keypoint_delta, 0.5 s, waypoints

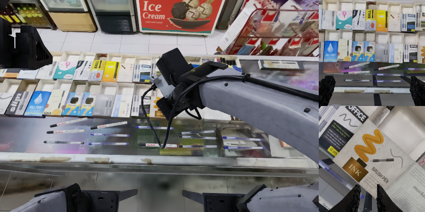R 32 481 235, -20 95 23, 79 2 62, 23. L -261 228 218, 1 87 48, 100 0 -2, 94. Camera 558, 0 89 45, 100 0 0

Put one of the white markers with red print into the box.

R446498423533510443488505482 L500500500505500500496500500
